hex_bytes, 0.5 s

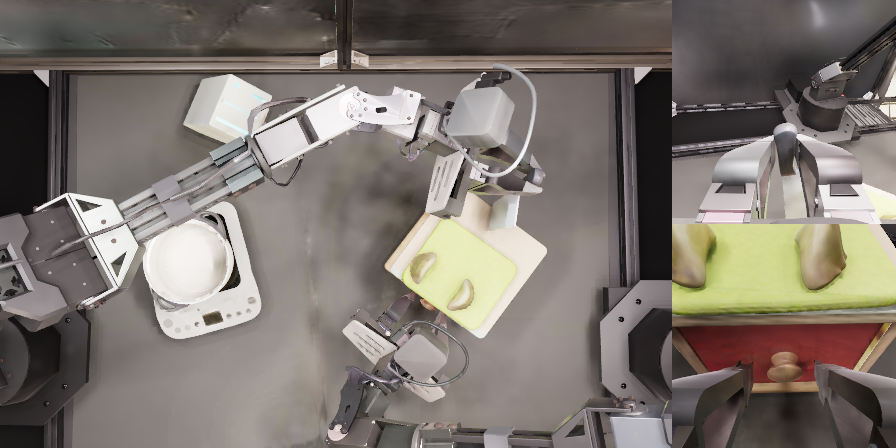R 117 757 -81, 53 53 66, 78 0 -62, 41. L 210 591 74, 92 20 -33, -30 -15 -94, 11. Camera 814, -1 100 4, 100 1 0

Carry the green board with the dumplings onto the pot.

7658715CC81C97A5895E67E188A81175B7EA832FFF
